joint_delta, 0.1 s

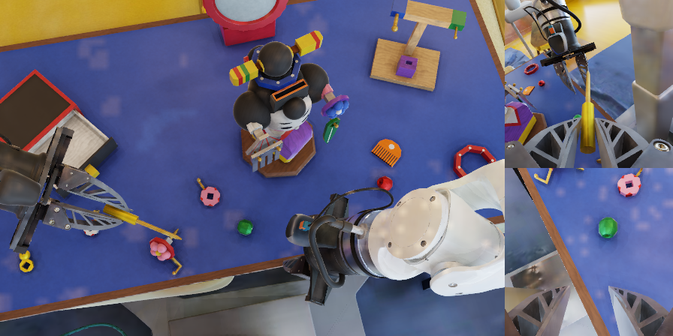R joints 5 -32 -55 -140 74 23 -25, 216 -54 257, 20 44 -88, 90 -43 -1, 32. L joints -6 -14 29 -95 -52 -41 -78, 270 169 410, -32 -80 -51, -81 50 -29, 11. Camera 78 31 1036, 34 -5 -94, -15 -99 0

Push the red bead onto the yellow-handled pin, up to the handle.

R562606405487377501589501 L500500500500500500500489
